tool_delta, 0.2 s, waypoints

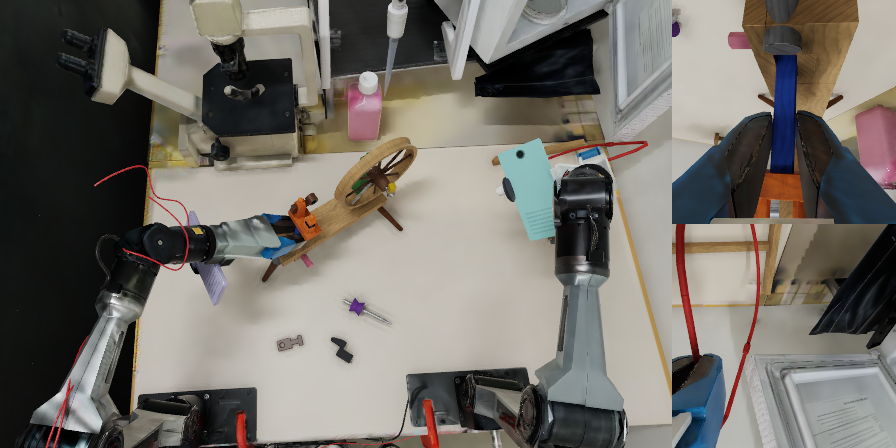R 440 727 354, 43 75 51, -39 -36 85, 1. L -83 828 265, 58 77 28, -50 6 86, 16. Camera 984, -1 95 32, 100 1 0

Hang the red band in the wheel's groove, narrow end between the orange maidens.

R498503496499500498499 L500500500499499500484
